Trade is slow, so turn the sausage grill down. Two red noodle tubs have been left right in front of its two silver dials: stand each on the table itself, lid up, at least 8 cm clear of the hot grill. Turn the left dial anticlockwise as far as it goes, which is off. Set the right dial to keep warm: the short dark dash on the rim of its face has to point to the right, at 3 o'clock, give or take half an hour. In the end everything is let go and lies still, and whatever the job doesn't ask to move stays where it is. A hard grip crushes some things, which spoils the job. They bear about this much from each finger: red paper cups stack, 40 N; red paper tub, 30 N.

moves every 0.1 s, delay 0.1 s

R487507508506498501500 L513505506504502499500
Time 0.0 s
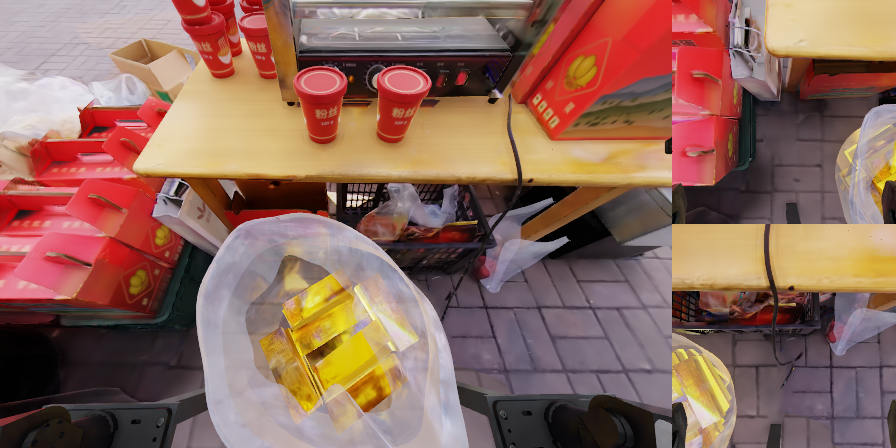C561 R598539295498588548600501503098 L401539294501587549600498501098

R474513516513496502500 L527510512509504498500
R454520528523493504500 L546515522517507497500
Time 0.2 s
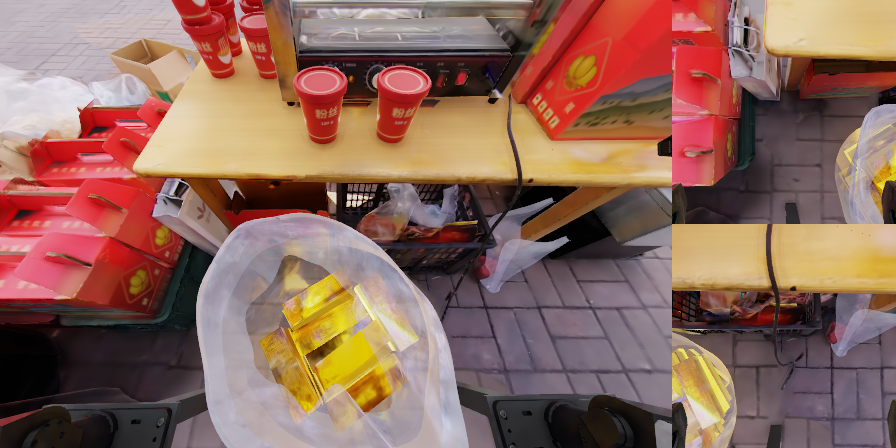C561 R595544295495588548600502507098 L404543295503588548600497499098

R444516540534493505500 L557509529525508496500
R439511551542494507500 L561503537532507495500
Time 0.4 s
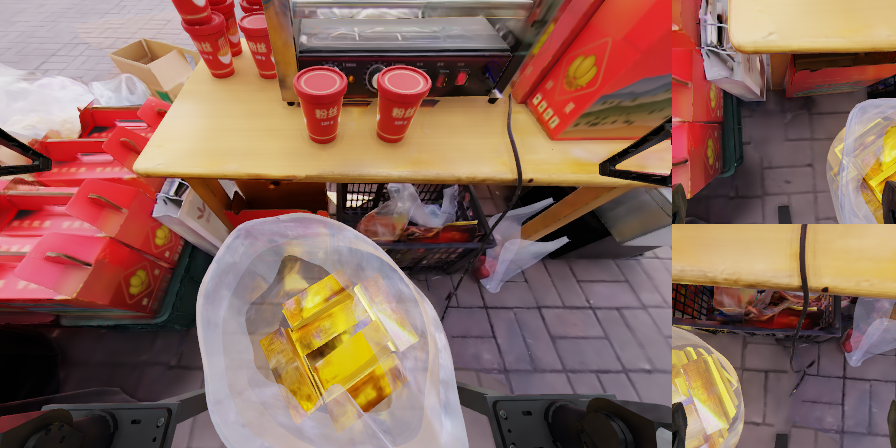C561 R584552297489583554599503515098 L415550296509586551599495490098

R440505559546495508500 L561500543535505494500
R440499564548497510500 L561498548536504492500
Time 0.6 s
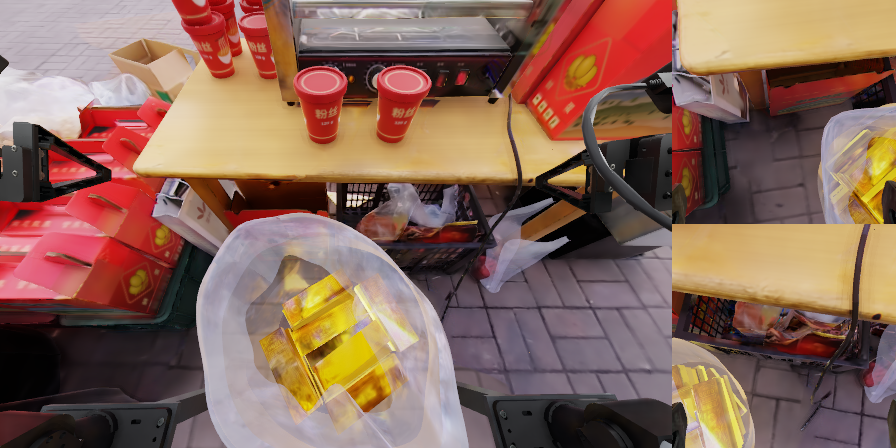C561 R574561303483575564597503523098 L426555300515579559598495482098

R439493566550497511500 L561495550537504491500
R439488566551497513500 L561490551538503490500
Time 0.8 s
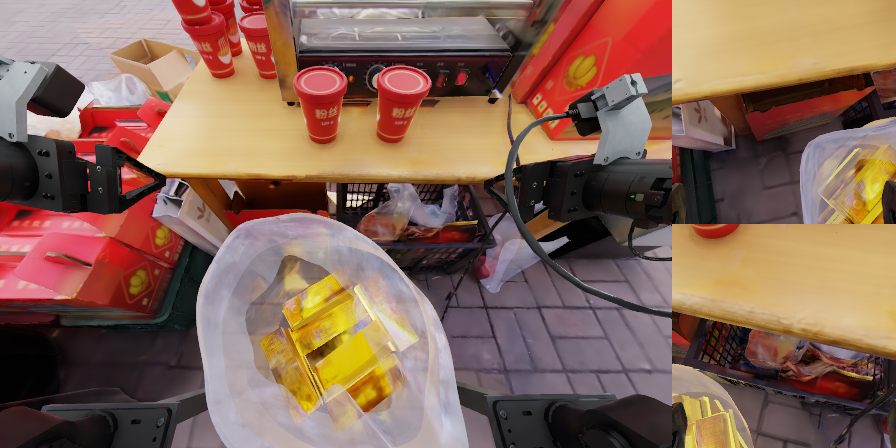C561 R563568309477563574596502529098 L437561305520572566597495476098

R438487567551496514500 L563487551539504489500
R445486567545497513500 L565488551538505488500
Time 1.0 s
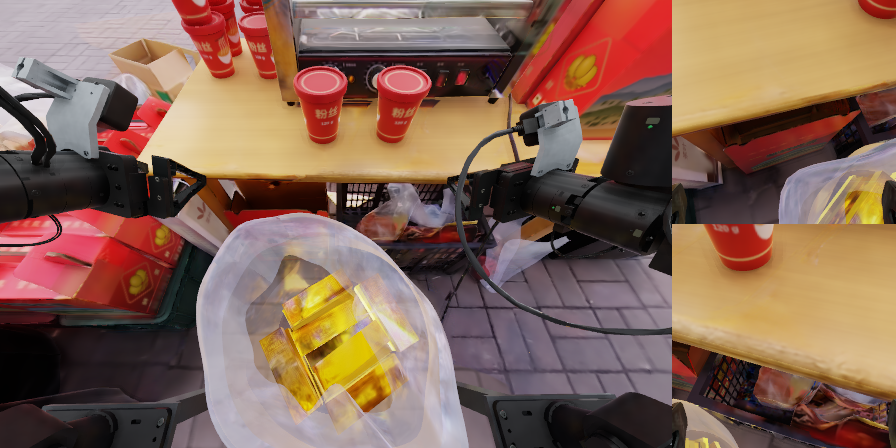C561 R555573318472551582595500532098 L447564310526562574595496470098

R450484566541498513500 L565490550538505487500
R463477558533499511500 L565487549537505487500
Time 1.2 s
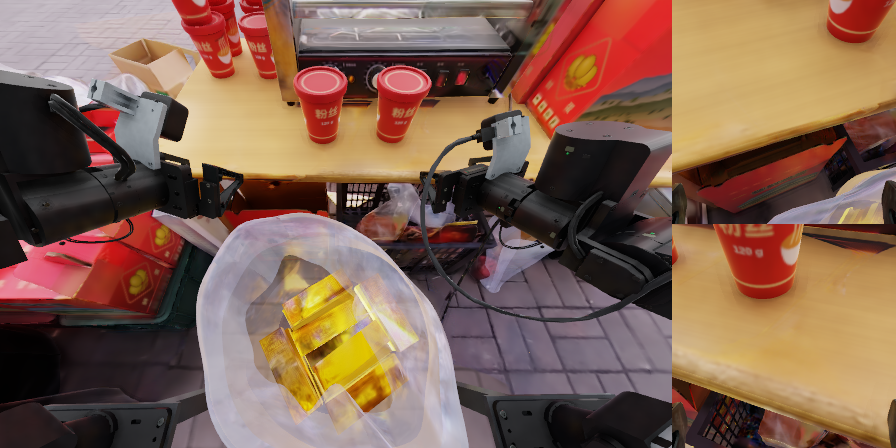C561 R546578327468539586594499535098 L457570316531553579594497465098

R477469546527501509500 L566483549538506486500
R488449532524502508500 L556478550534504487500
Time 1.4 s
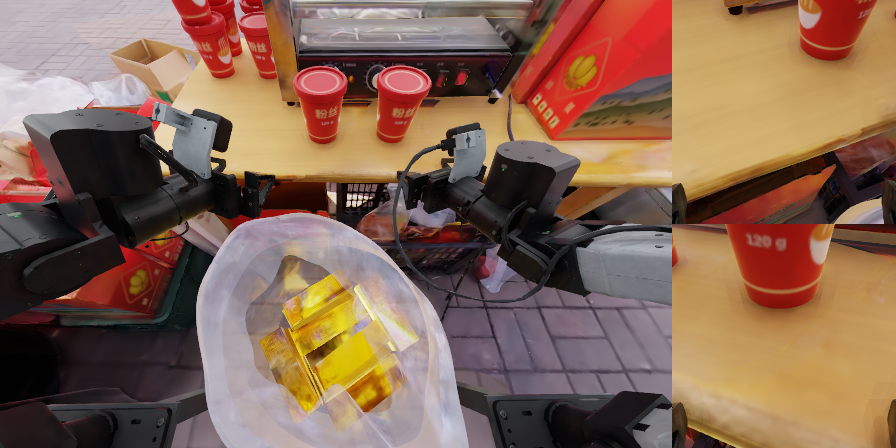C561 R542584332467535588593499536098 L468575323537543583592498460098

R492446524521502507500 L545476549529503489500
R496461514515502505500 L531468544524501490500
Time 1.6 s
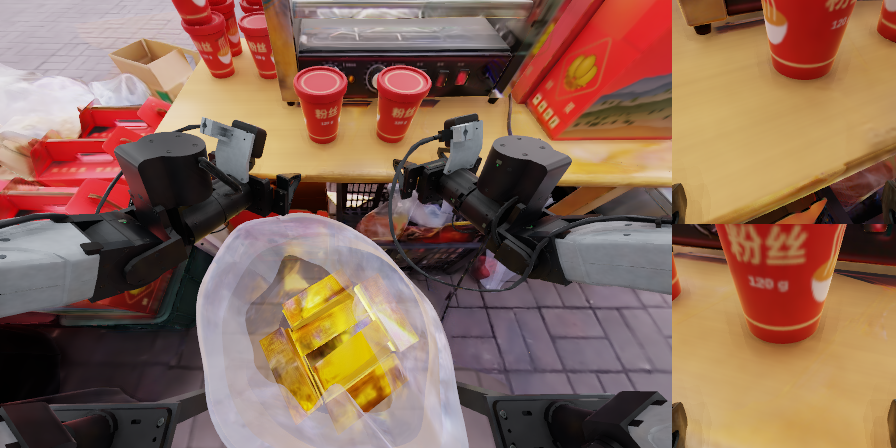C561 R541577336466525591594500535098 L475582329540537584591499457098

R498474510510502503500 L525459540521500491500
R498478509508502502500 L515459526517500492500
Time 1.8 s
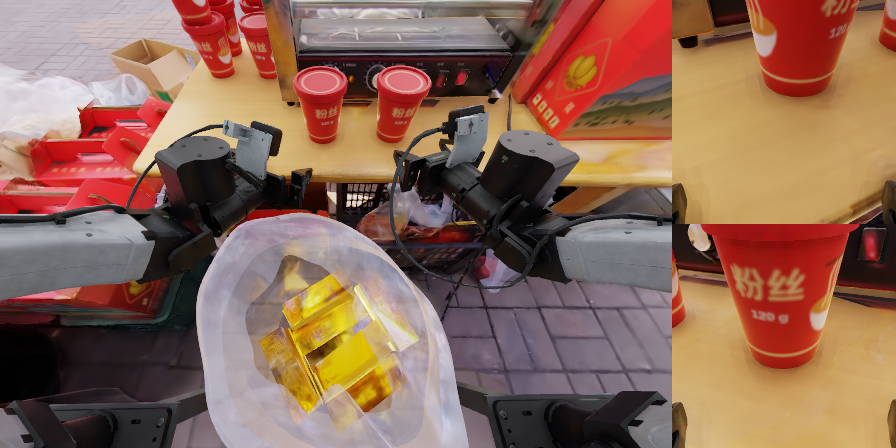C561 R541576336466522591594500535098 L479580335541529586590499457098

R498480508508501502500 L509467515513499495500
R498483507507501501500 L504475509510499496500
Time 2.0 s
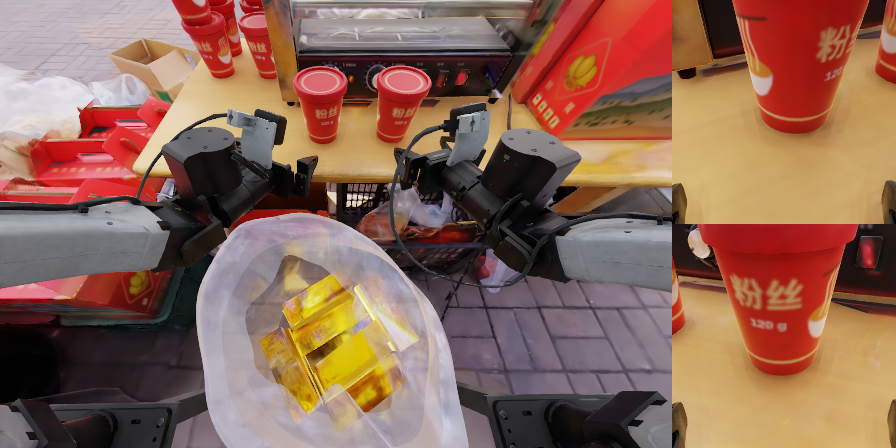C561 R541573338466520592594500534098 L481577337542524587590499457098

R498488504504501501500 L503479507508499497500
R499494502 L503480507507499497500
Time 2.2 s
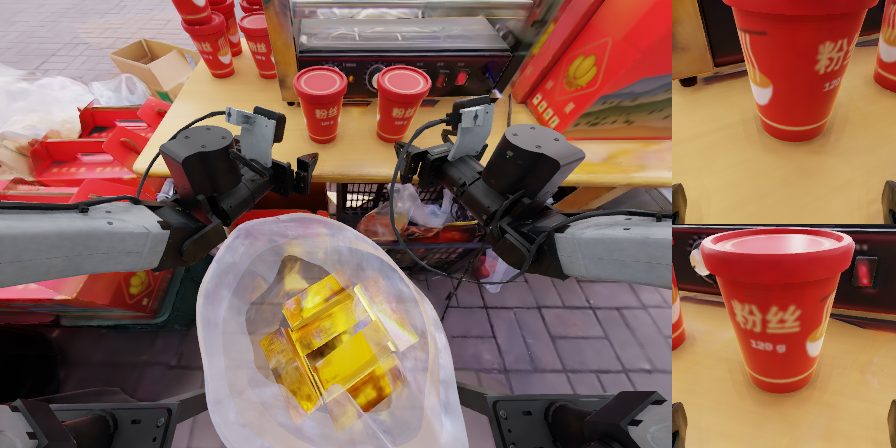C561 R540571339467516593594499534098 L481576337542523588590499457098

R499498501 L503482507507499498500
L503484506506499498500
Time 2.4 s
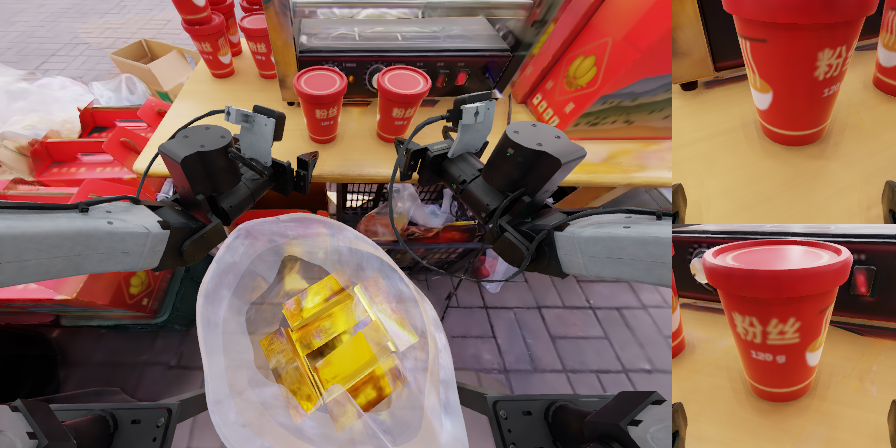C561 R540570339467515593594499534098 L481574338542521588590499457098

L502489504504499499500
L501495502
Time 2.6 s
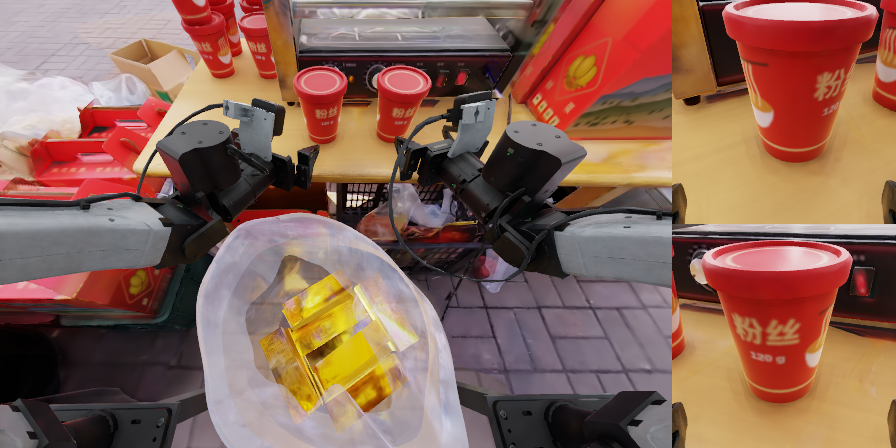C561 R540570339467515593594499533098 L481572339542518589591500457098

hold
hold
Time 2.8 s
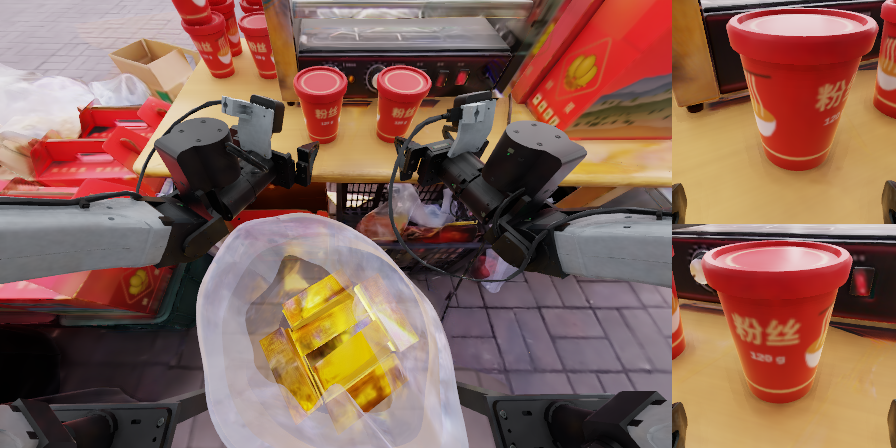C561 R540570339467515593594499533098 L481571339541517589591500458098

hold
R500502499
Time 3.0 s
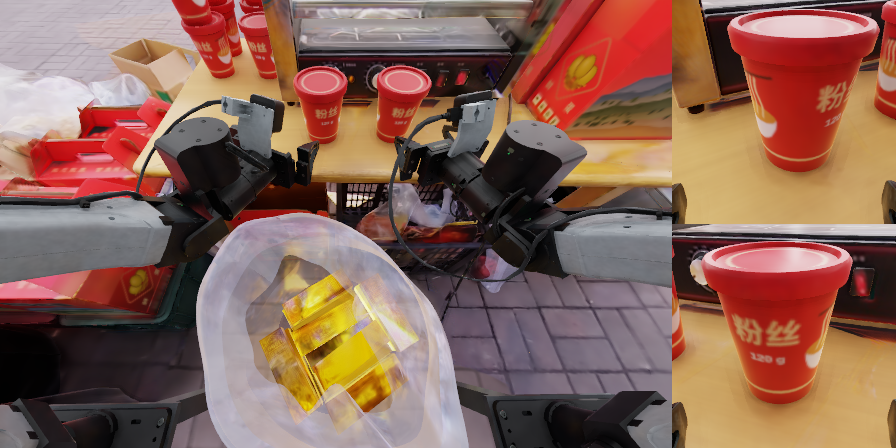C561 R540570339467515593594499533098 L482571339542517589591500458098

hold
R500502499
R500502499
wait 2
R495504511
R489507523
R483510537
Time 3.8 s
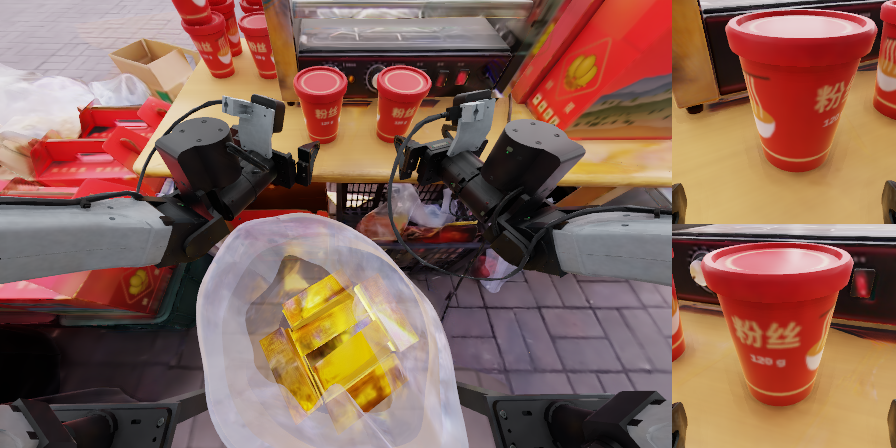C561 R539570342467515593594499533098 L482571339542517589591500458098

R482512543
R484511541
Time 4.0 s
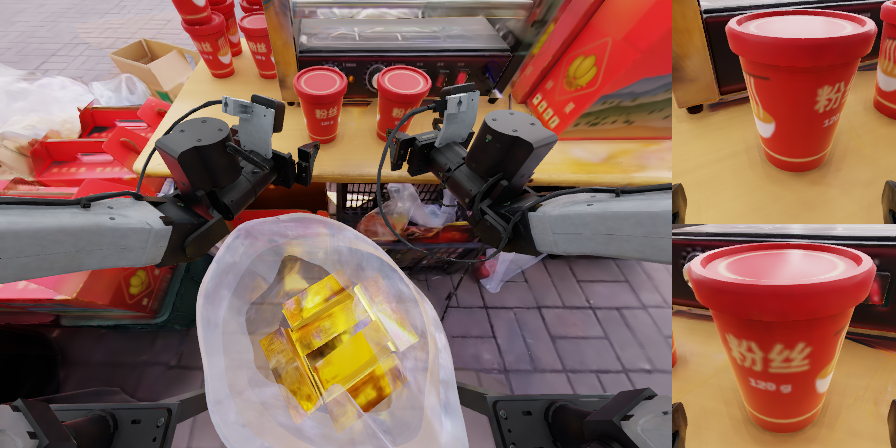C561 R535572349467515593594499533098 L482571339542517589591500458098

R487511538
R492511528
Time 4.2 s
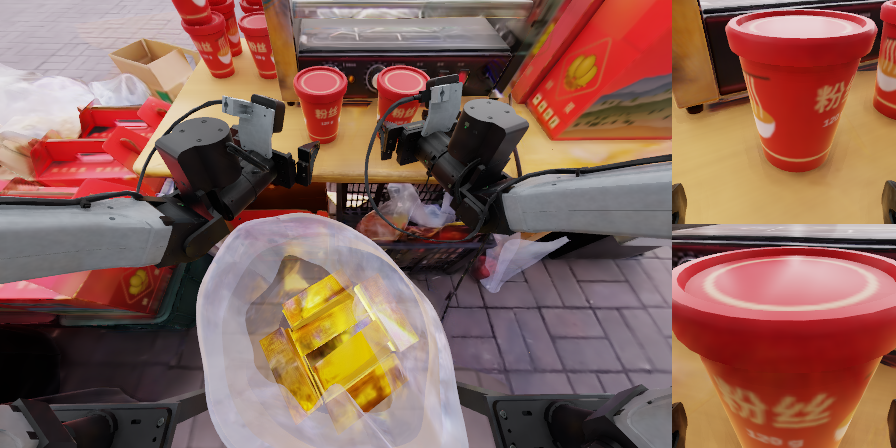C561 R532572356467513593594499533098 L482571339542517589591500458098

R495512520497499498500
R498512510497499498500
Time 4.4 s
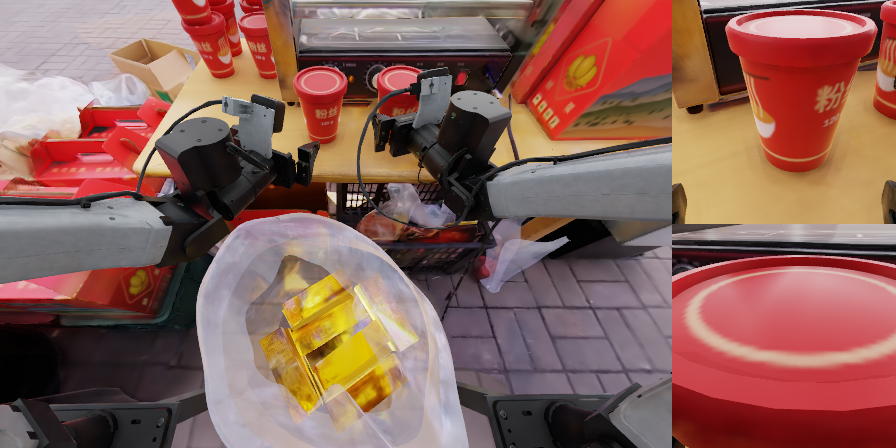C561 R531572360467513593594499533098 L482571339542517589591500458098

R499511506497499498500
R501511503497499498495
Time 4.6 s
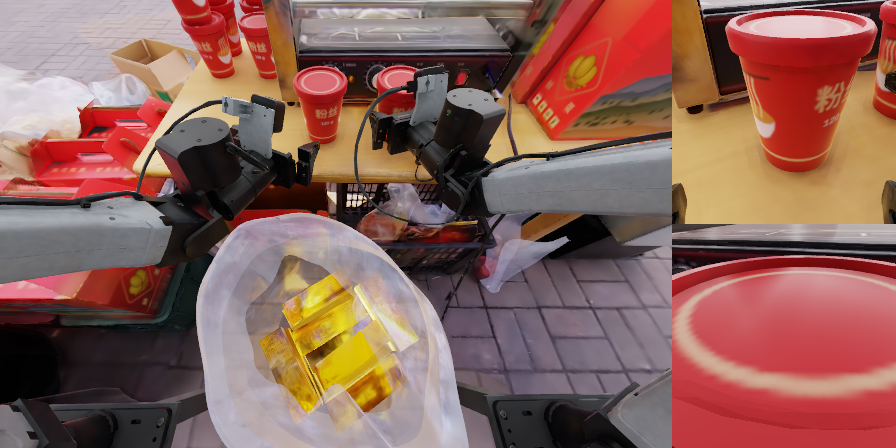C561 R530572360467513593594499533098 L482571339542517589591500458098

R501511503497499498495
R501511502497499498492
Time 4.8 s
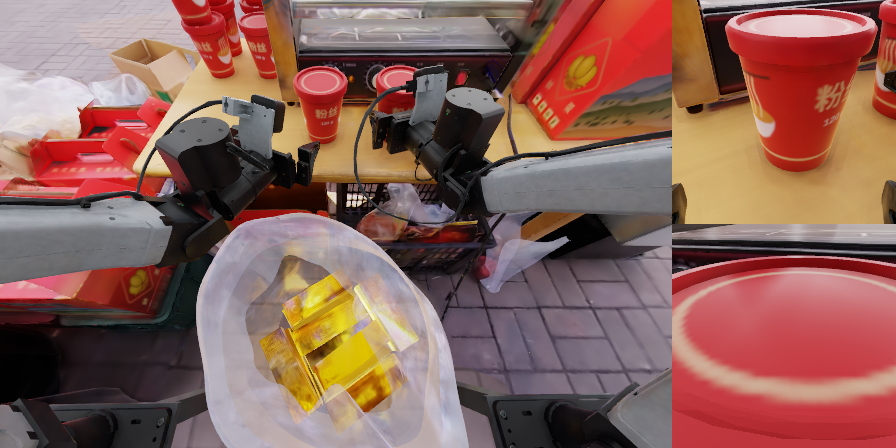C561 R530572361467513594594499533094 L482571339542517589591500458098

R501511502497499498492
R501511502497499498492
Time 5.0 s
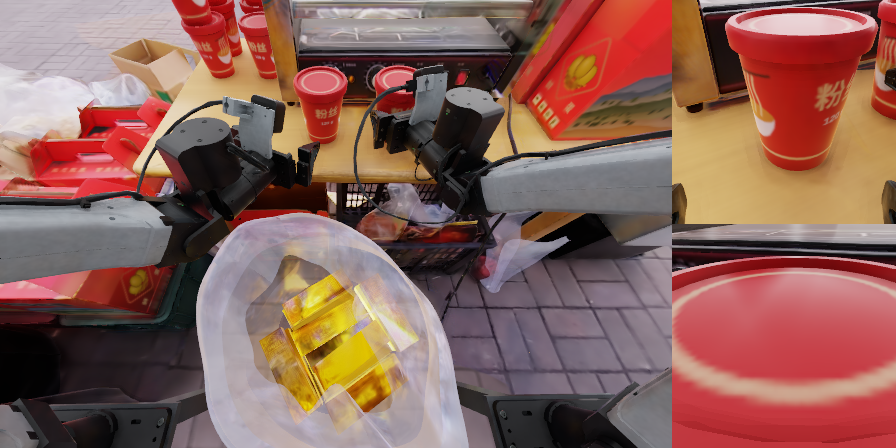C561 R530572361467513594594499533087 L481571339542517589591500458098

R501511502497499498492
R501511501497499499492
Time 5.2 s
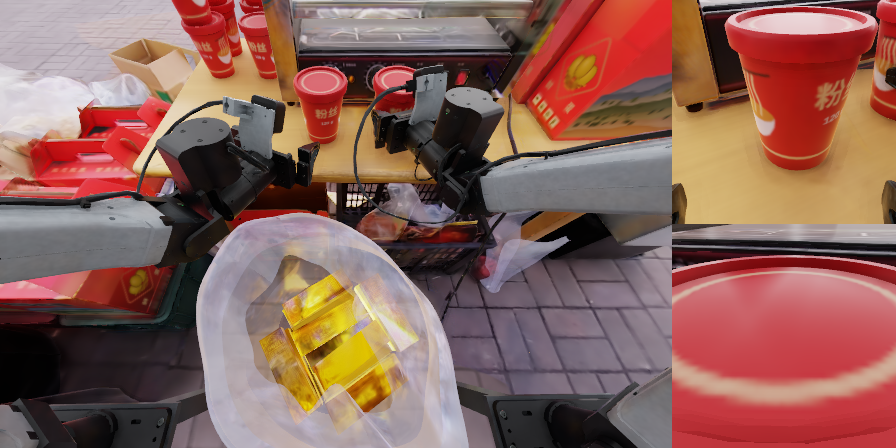C561 R530572361467513594594499533085 L481571339541517589591500458098

R502511500497499499495
R502510500497499499495
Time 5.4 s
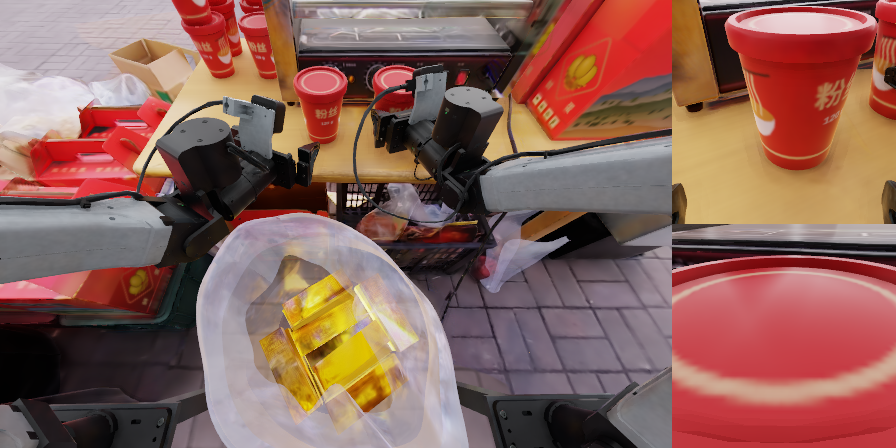C561 R530572361467513593594499533085 L481571339541517589591500458098

R502505500497499499506
R502499500
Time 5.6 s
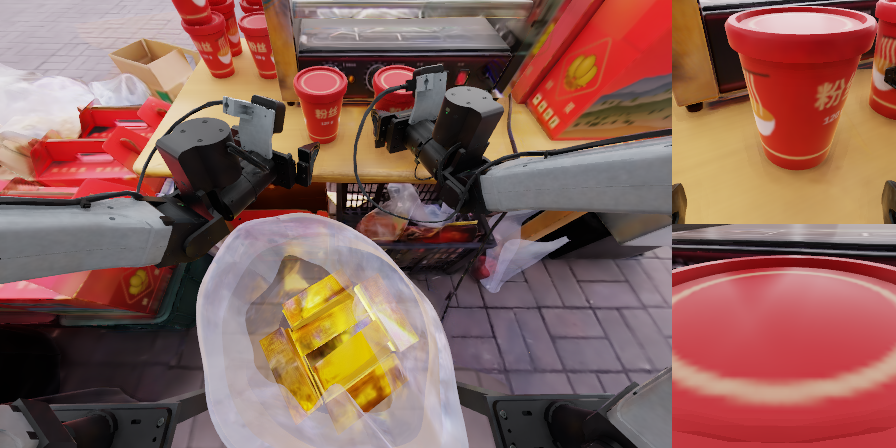C561 R530572361466513593594499534085 L481571339541517589591500458098

R502489500
R502479499
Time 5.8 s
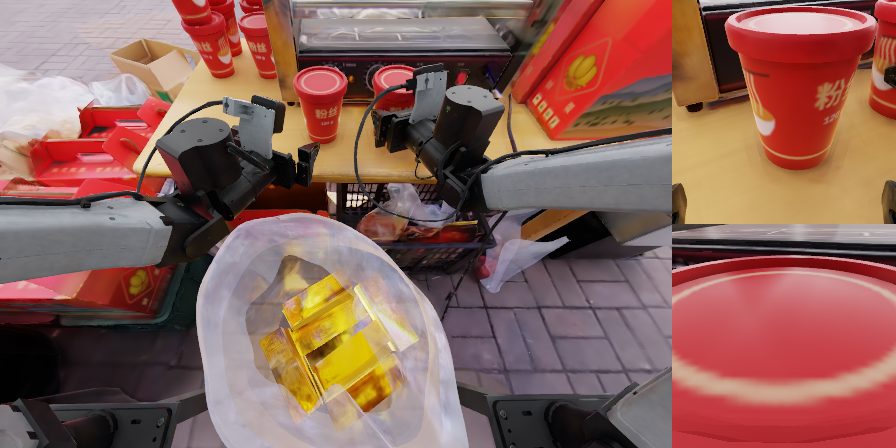C561 R530572362466514593594499534085 L481571339541517589591500458098

R502479498
R503480496
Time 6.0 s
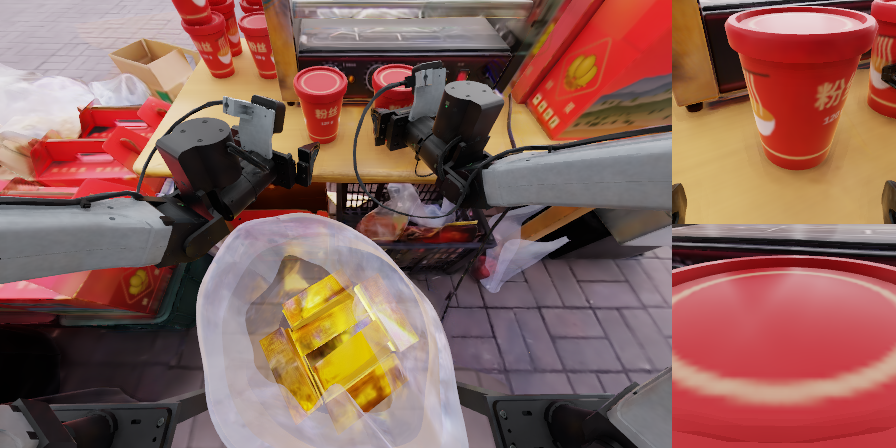C561 R530572362466517593594499534085 L481571339541517589591500458098

R503480495
R503480495
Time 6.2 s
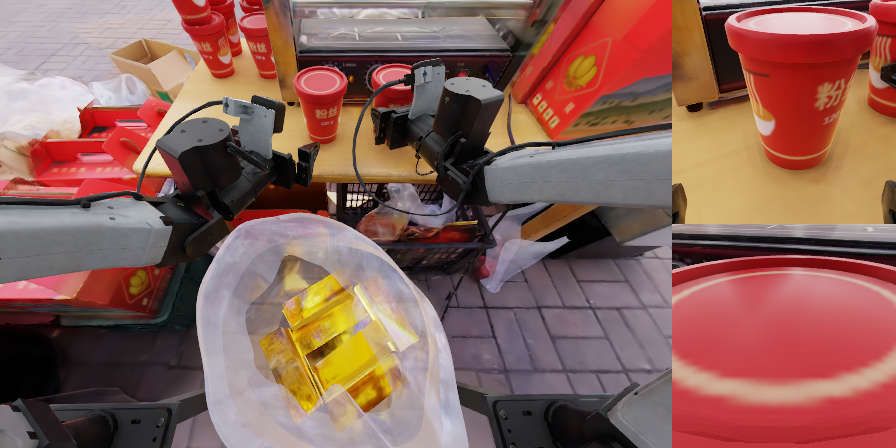C561 R530572362466518593594499534085 L481571339541517589591500458098

R503480495
R503480495
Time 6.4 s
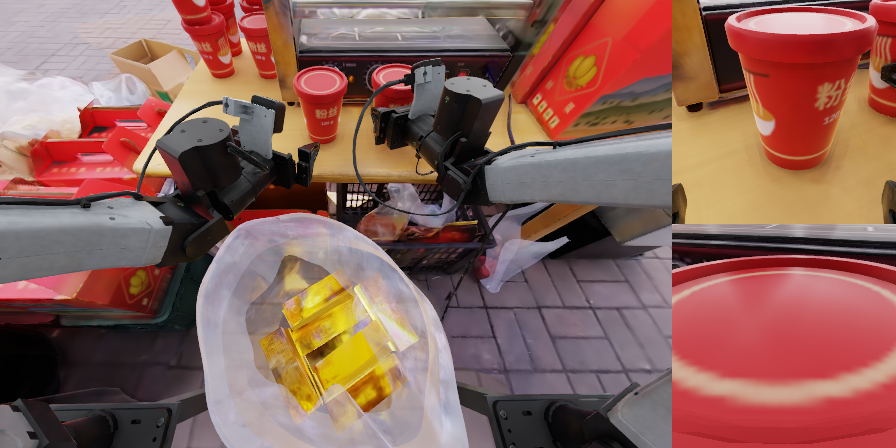C561 R530572362466518592594499534085 L481571339541517589591500458098

R502481496
R502481498504501501500
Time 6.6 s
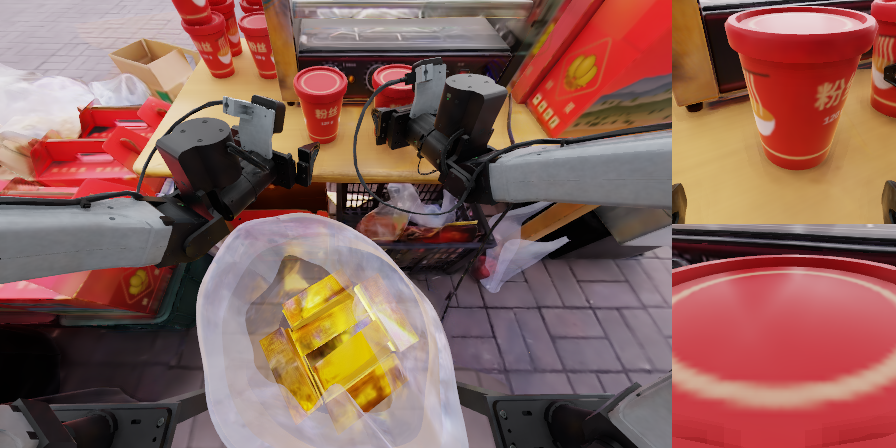C561 R530572361467521592594499534085 L481571339541517589591500458098

R500482499505500502500
R500483500506500502500
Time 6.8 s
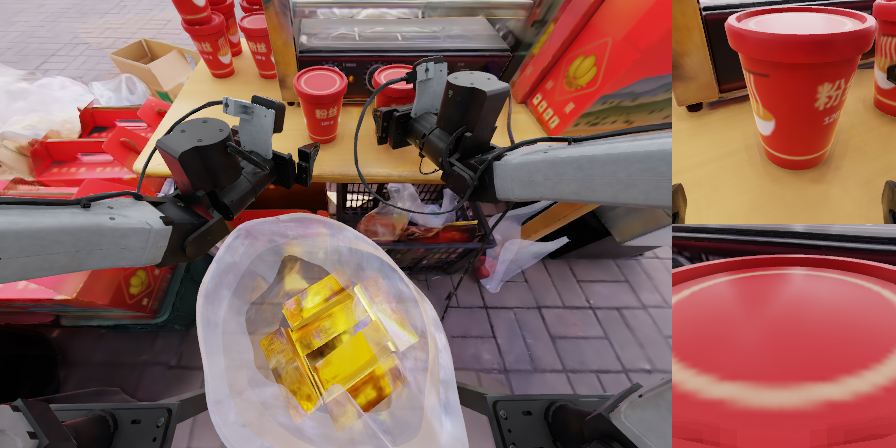C561 R531571361467521592594498534085 L481571339541517589591500458098

R500485500506500502500
R500488500505500502500
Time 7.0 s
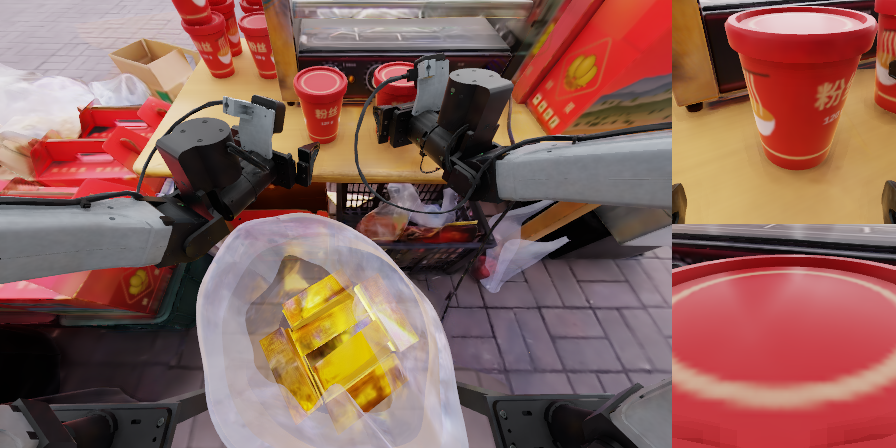C561 R531570361467520592594498534085 L481571339541517589591500458098

R500490501505500502500
R499492500504500502500
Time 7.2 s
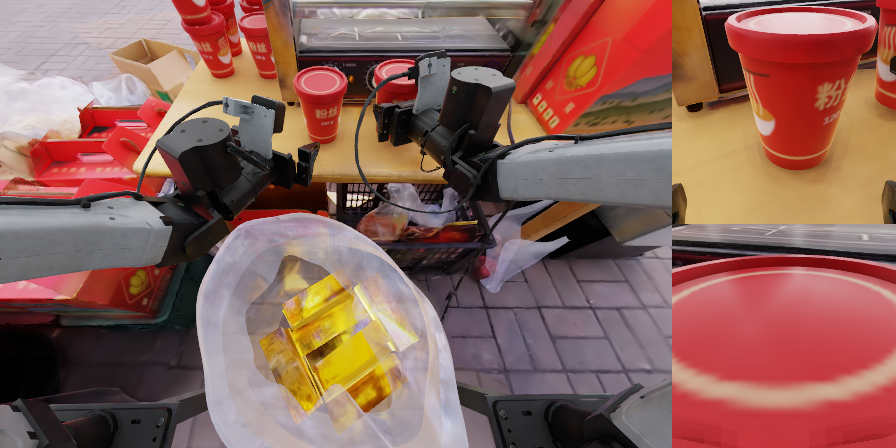C561 R531569361467519592594498534085 L481571339541517589591500458098

R500495500
R500497500
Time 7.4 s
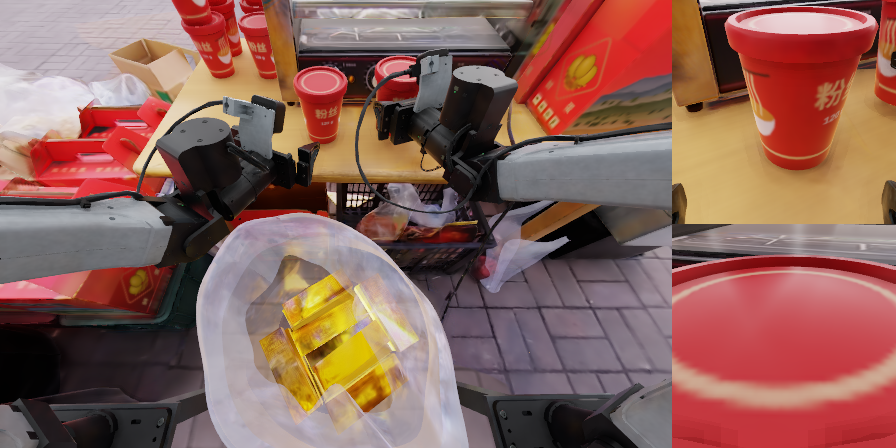C561 R530568361466517593594499534085 L481571339541517589591500458098

hold
hold
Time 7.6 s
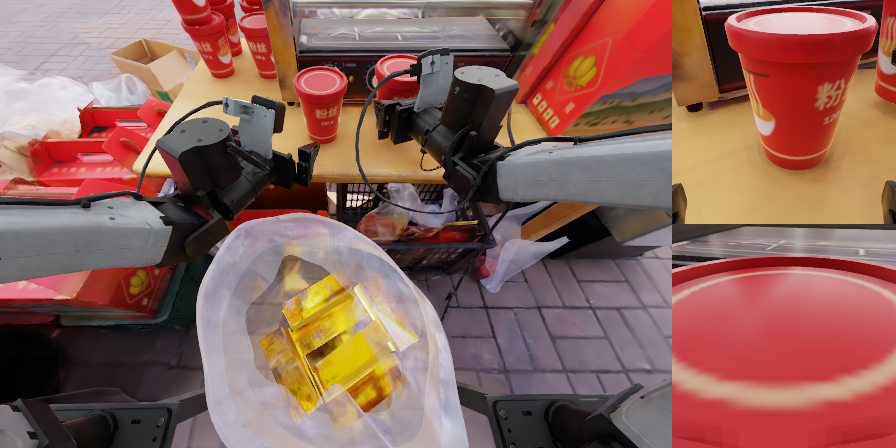C561 R530567361466516593594499534085 L481571339541517589591500458098

hold
hold
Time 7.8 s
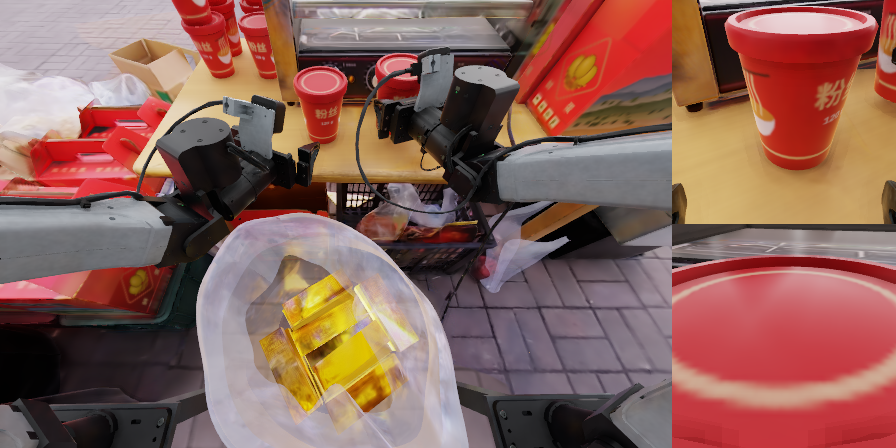C561 R530567361466515593594499534085 L481571339541517589591500458098

hold
R515501494499503500500 L506500508
R531501487499505500500 L512501516
R554500479500508500500 L519503526
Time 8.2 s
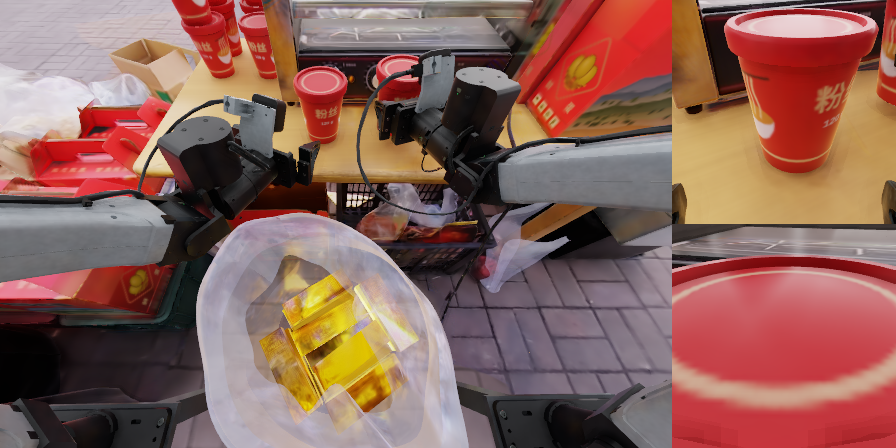C561 R534568359468517593594498533085 L483570342542516589591500458098

R569495476501510501500 L522507530
R576493473502511501500 L521510530
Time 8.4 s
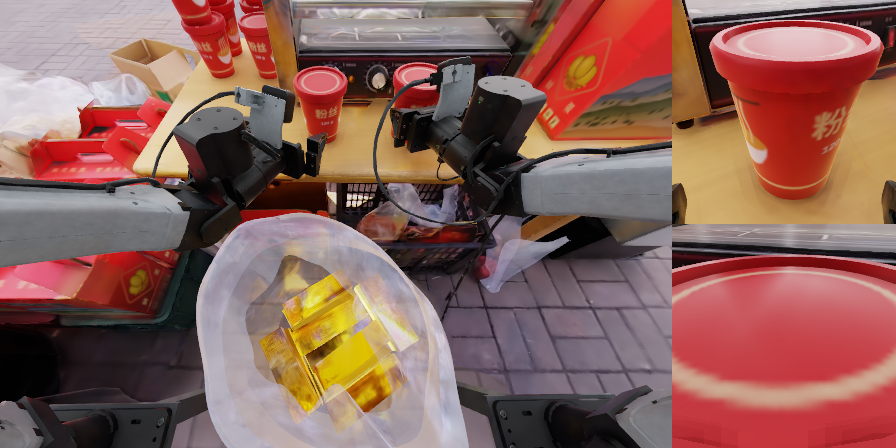C561 R546569354474518595596498527085 L487570347542515589591500458098

R574492472502510501500 L518511528
R555504478502506501500 L515511526
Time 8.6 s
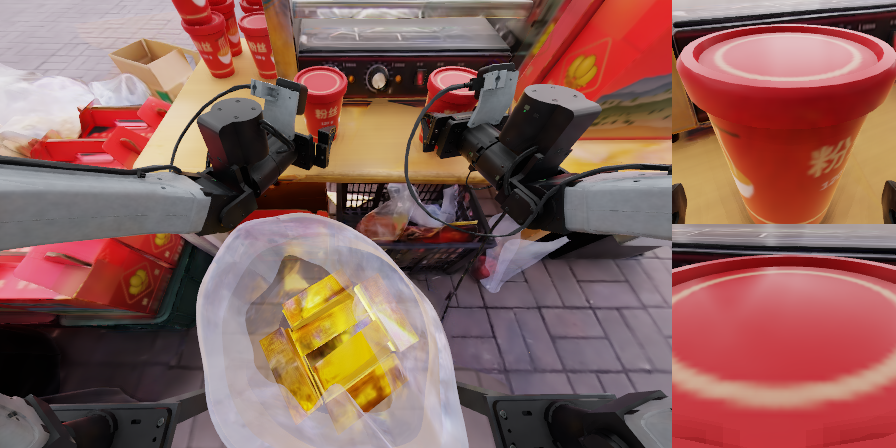C561 R561567349482517597598499518085 L491571352542515589591500457098

R538517484501503500500 L512511525
R515523492 L509511521
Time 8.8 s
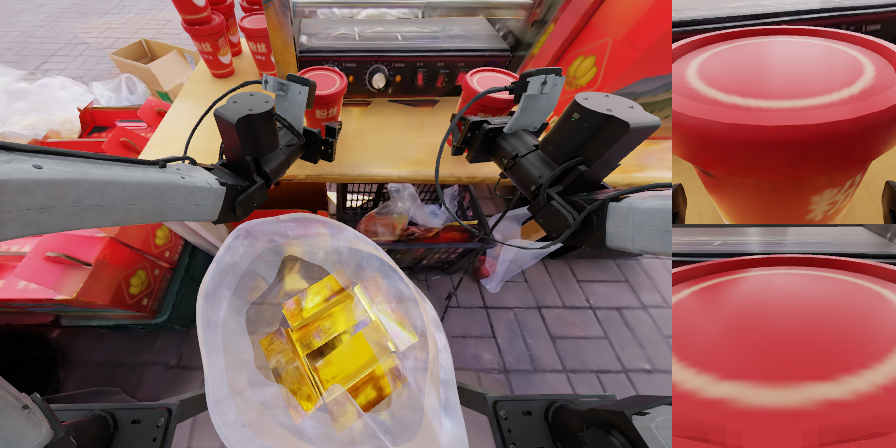C561 R570567346487515598599499513085 L493572356542515589591500457098

R501522497 L505511517
R495513502 L501510511
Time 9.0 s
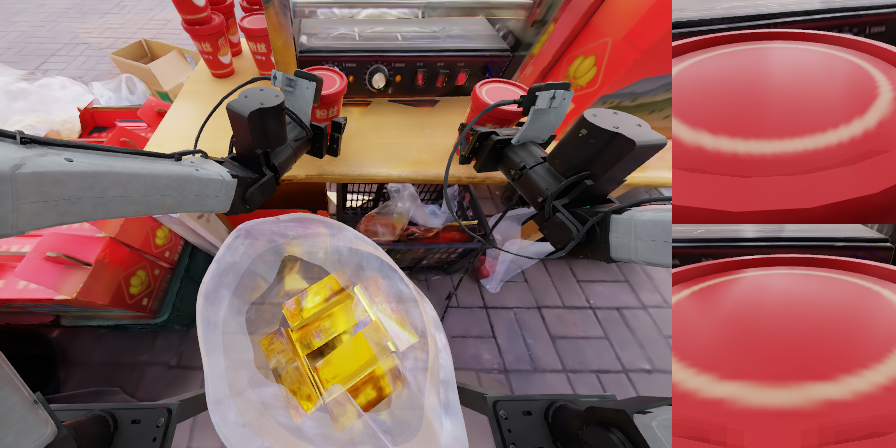C561 R571570344487516598599499513085 L495572359542515589591500457098

R494511504 L499509508
R495516503 L498507505499500501495
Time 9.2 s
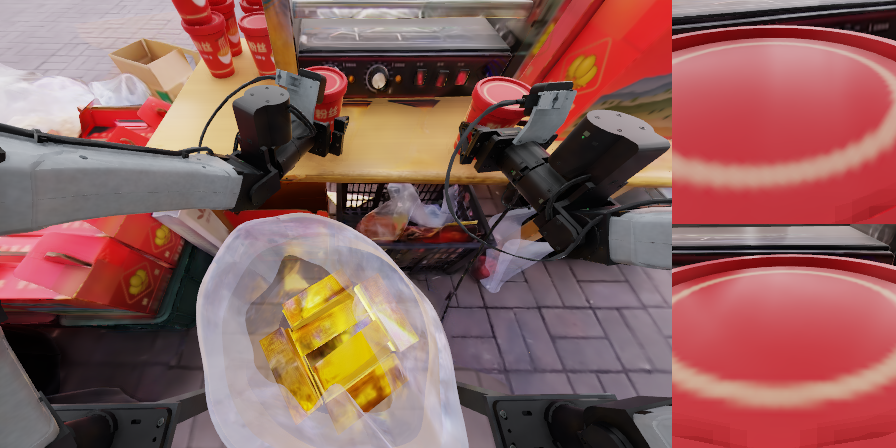C561 R571568345486513598599499514085 L496573360542516589591500457098

R496519503496498499500 L497507504499500501495
R496520503496499499500 L496507503499500501492
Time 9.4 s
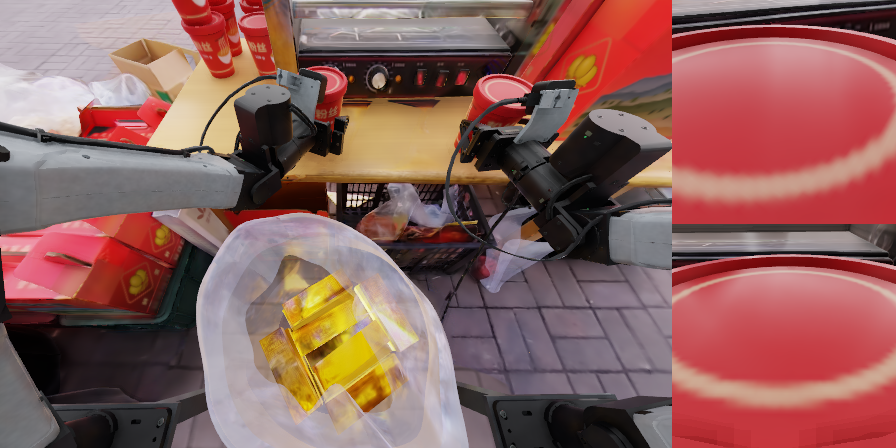C561 R571567345486512598599499514085 L496573360542516589591500457094

R496521503496499499500 L496506503499500501492
R496518502496499499500 L497506502499500501492
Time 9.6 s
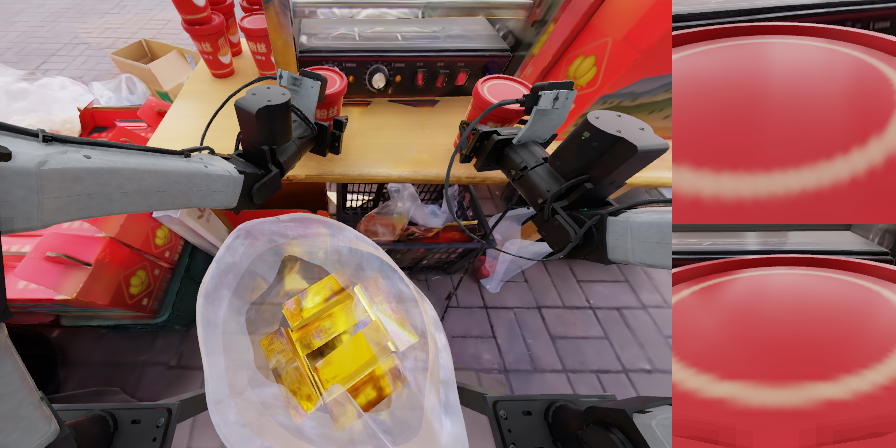C561 R571570345486513598599499514085 L496573360542516589591500457088

R498511501 L497506502499500501492
R499503500 L498505502499500501492
